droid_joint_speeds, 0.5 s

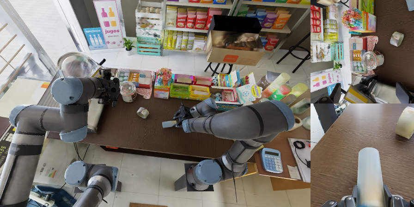R joints -77 -103 -142 -22 135 -85, 348 -200 57, -12 70 -70, 99 16 -1, 42. L joints -98 -52 -109 -68 86 90, 334 140 509, 64 -15 -75, -75 10 -66, 88. Camera -120 -49 1085, 53 -2 -85, -1 -100 1

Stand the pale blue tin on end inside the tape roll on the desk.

[0.00, 0.00, 0.00, 0.00, 0.00, 0.00, 0.98, 0.00, 0.00, 0.00, 0.00, 0.00, 0.00, 0.00]
